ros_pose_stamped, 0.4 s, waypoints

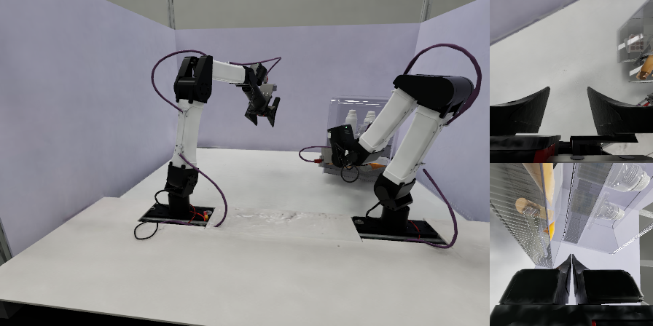R 273 -303 143, 85 -50 -14, 22 12 97, 0. L 440 82 216, 67 -34 -66, -45 -89 0, 79. Camera -674 9 403, 94 13 -32, 14 -99 0
right_pose: {position: {x: 0.2728, y: -0.3032, z: 0.1434}, orientation: {x: 0.610, y: 0.442, z: 0.263, w: 0.602}}
right_gripper: {position: 0.0000}
left_pose: {position: {x: 0.4395, y: 0.0819, z: 0.2164}, orientation: {x: 0.886, y: -0.212, z: 0.401, w: 0.097}}
left_gripper: {position: 0.0792}

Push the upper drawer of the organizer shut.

right_pose: {position: {x: 0.2448, y: -0.2430, z: 0.1267}, orientation: {x: 0.600, y: 0.517, z: 0.380, w: 0.478}}
left_pose: {position: {x: 0.4397, y: 0.0818, z: 0.2152}, orientation: {x: 0.886, y: -0.213, z: 0.400, w: 0.096}}
left_gripper: {position: 0.0800}
